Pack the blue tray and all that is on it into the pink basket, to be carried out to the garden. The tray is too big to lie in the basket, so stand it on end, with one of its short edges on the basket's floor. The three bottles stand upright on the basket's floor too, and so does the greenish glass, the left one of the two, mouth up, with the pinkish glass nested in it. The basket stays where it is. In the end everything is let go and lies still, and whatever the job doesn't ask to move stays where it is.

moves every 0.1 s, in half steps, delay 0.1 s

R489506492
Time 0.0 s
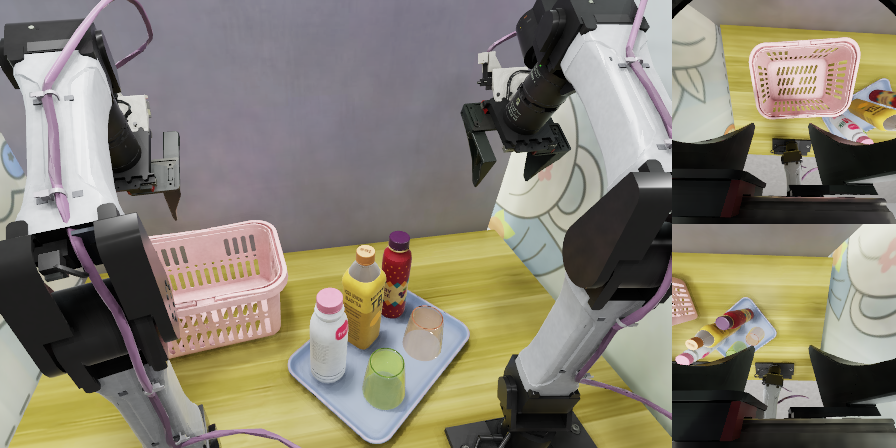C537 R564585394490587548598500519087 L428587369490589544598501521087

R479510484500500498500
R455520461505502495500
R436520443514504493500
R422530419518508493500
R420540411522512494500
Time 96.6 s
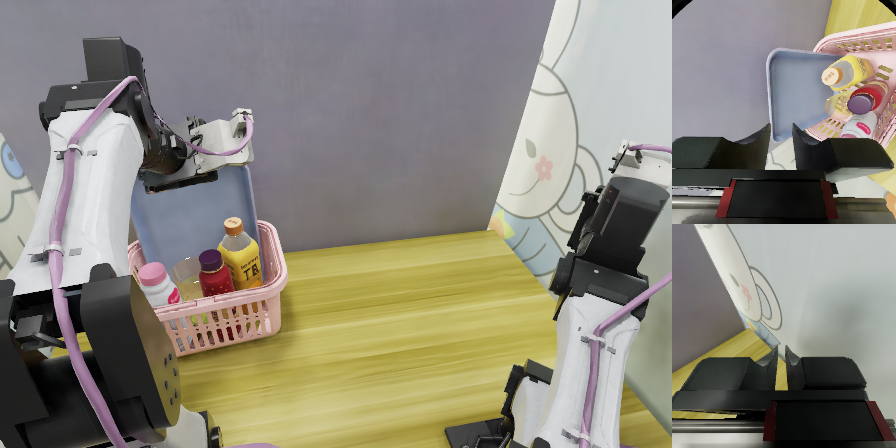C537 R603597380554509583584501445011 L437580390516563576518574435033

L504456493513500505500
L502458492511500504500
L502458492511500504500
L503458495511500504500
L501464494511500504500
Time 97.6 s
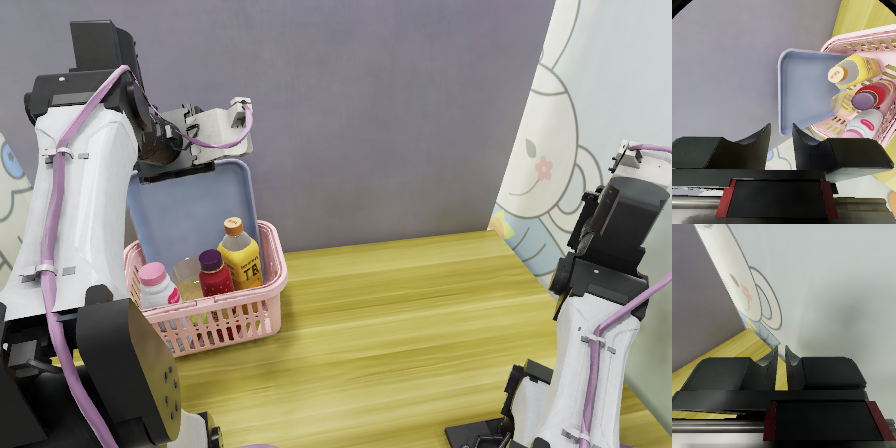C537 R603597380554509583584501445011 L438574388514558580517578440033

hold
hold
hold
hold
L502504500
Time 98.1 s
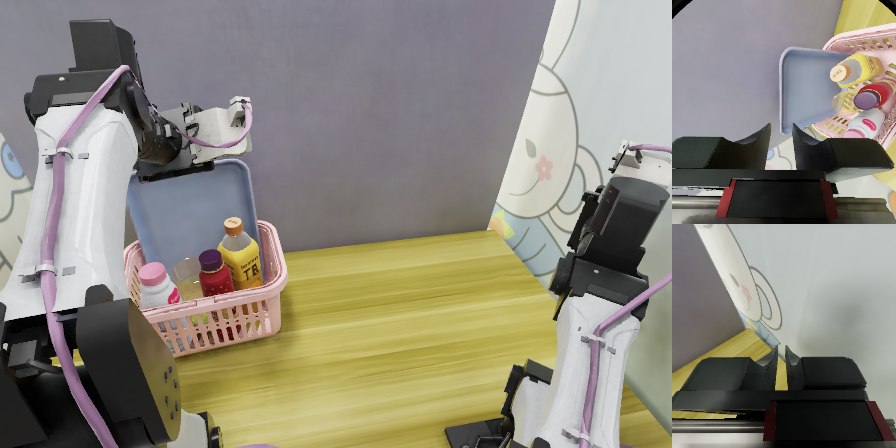C537 R603597380554509583584501445011 L437573388513558580517578441033

hold
hold
hold
hold
hold
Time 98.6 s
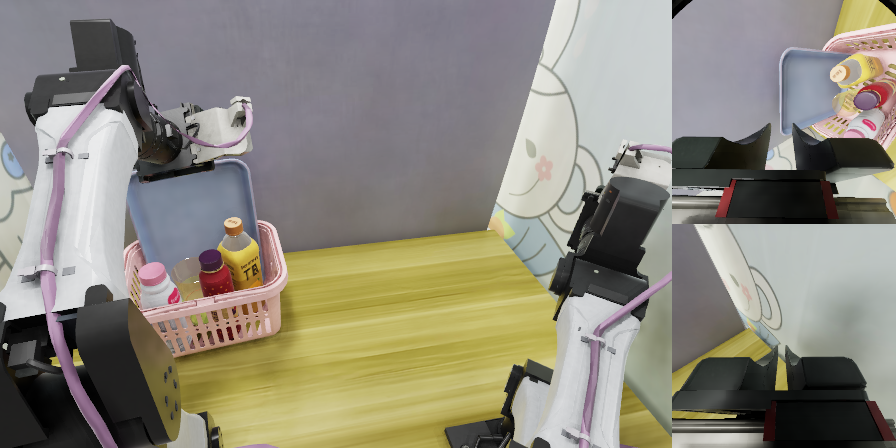C537 R603597380554509583584501445011 L437573388513558580517578441033

hold
hold
hold
hold
hold
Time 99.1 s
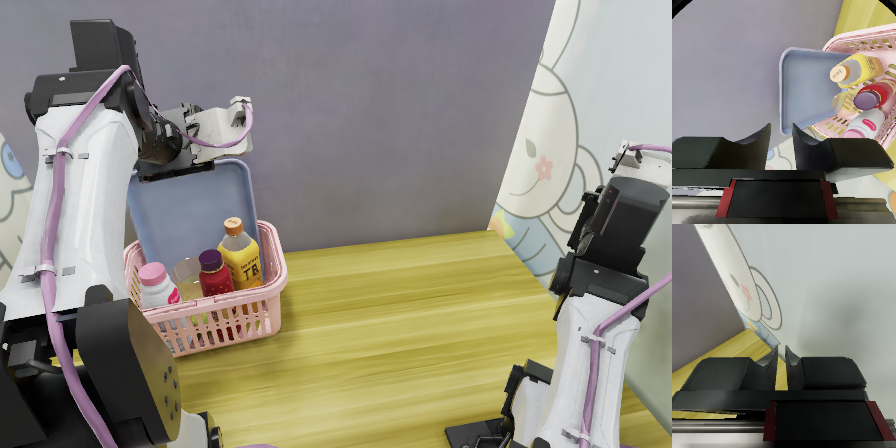C537 R603597380554509583584501445011 L437573388513558580517578441033

done
